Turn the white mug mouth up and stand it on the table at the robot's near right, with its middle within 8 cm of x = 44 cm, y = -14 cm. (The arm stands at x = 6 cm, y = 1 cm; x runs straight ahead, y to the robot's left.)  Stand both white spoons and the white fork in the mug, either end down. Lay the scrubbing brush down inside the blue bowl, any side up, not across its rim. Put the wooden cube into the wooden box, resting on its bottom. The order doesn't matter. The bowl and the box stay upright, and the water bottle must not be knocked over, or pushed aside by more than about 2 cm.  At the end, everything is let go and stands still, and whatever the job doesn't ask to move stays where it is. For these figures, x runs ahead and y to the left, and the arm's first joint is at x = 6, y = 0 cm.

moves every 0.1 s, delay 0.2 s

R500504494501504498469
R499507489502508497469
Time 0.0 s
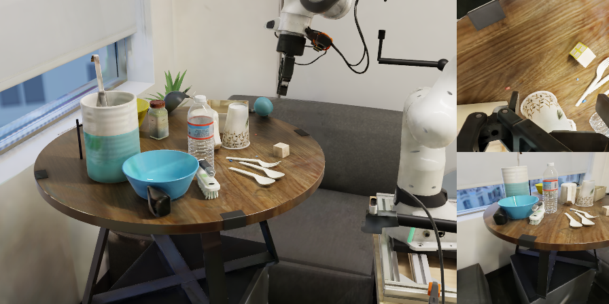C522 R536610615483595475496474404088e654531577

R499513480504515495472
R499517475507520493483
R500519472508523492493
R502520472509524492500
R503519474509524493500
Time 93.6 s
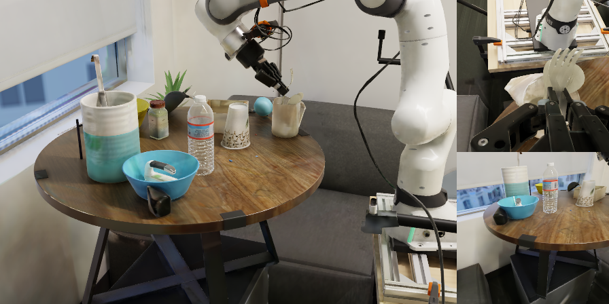C522 R542610629569567472465497407011e594535597

R498518501503499498490
R499515500503499498490
R499512500503499498490
R499510500503500498490
R499509500503500499490
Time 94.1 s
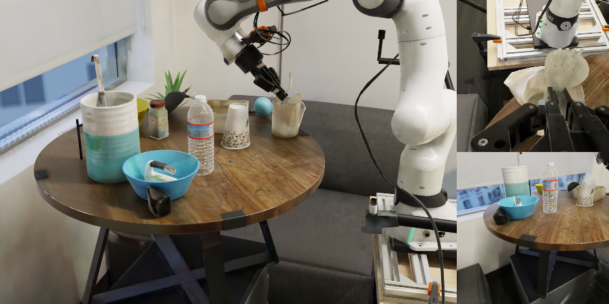C522 R541613629569567472465497407011e593536598

R499508500503500499490
R500508500503500498490
R500507499503499498490
R500505500
R500503500
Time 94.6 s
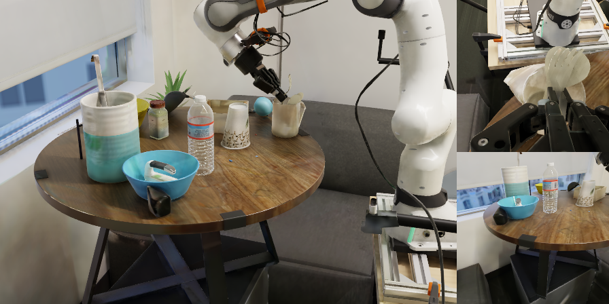C522 R541614629569567473465499406011e592536598

hold
hold
hold
hold
hold
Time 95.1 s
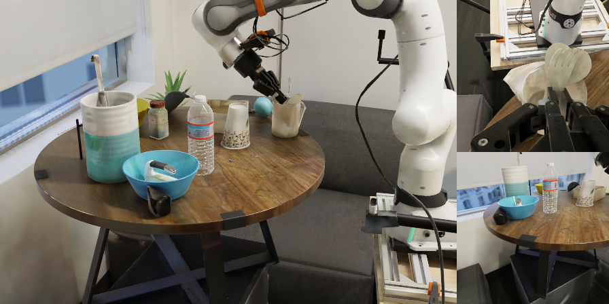C522 R541615629570566474465501406011e592536597

hold
hold
R500499500499500501523
R500499500499500501523
R500498500499500501522
R500498500499500500513
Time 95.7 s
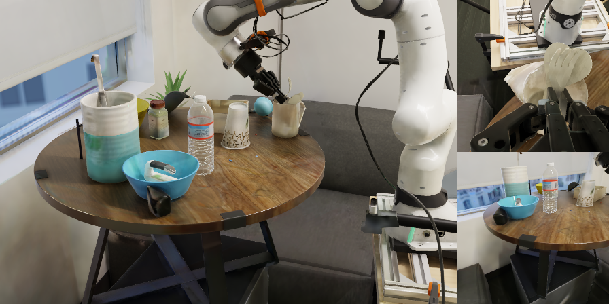C522 R541615629570566474465501406016e592536597

R490479503
R480459507
R471442510
R465434512
R472454510
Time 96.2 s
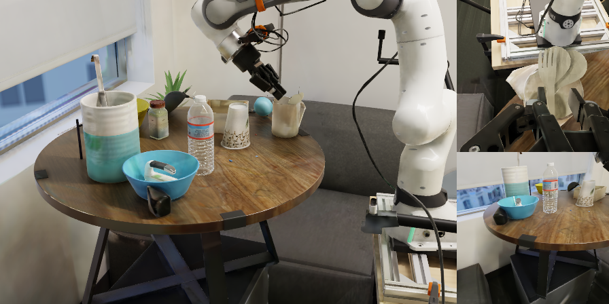C522 R539609630569568475465501406033e591537598

R480477509
R489495507498500497500
R494502505498500496500
R497502503498500496500
R499500501499500497500
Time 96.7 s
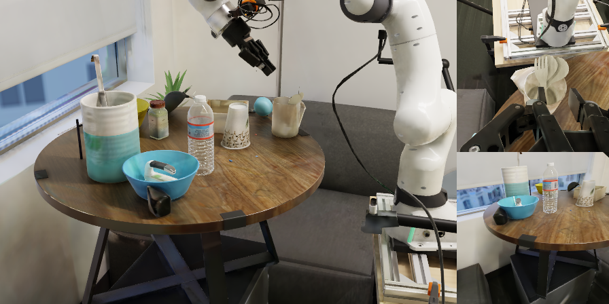C522 R531595632568569475465500406033e586540600

hold
hold
hold
hold
hold
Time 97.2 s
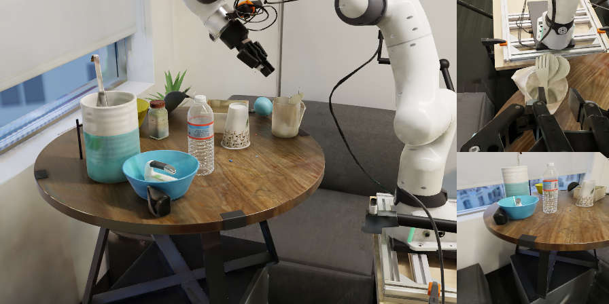C522 R531596633570567474465500406033e583543602

hold
hold
hold
hold
hold
